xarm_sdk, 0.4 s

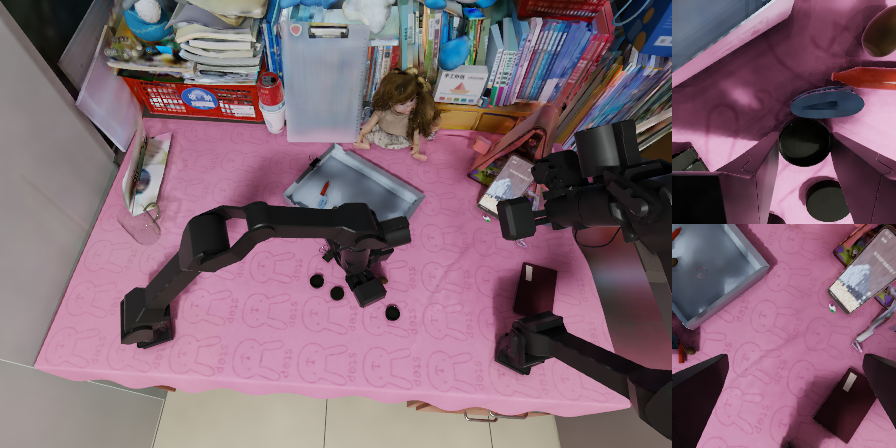R 183 -322 282, 47 16 -87, 31 -95 -1, 86. L 152 -34 14, 1 -1 -100, -87 -49 0, 28. Camera -183 -1 830, 50 1 -87, 6 -100 2
right.set_servo_cartesian([182.7, -321.6, 282.3, -179.3, -29.8, 18.0])
right.set_gripper_position(849)
left.set_servo_cartesian([152.4, -33.8, 13.7, -180.0, -0.8, -60.8])
left.set_gripper_position(280)

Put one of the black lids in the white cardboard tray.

right.set_servo_cartesian([182.5, -321.5, 282.2, -179.3, -29.8, 17.9])
left.set_servo_cartesian([152.4, -33.7, 36.8, -180.0, -0.8, -60.7])
left.set_gripper_position(230)
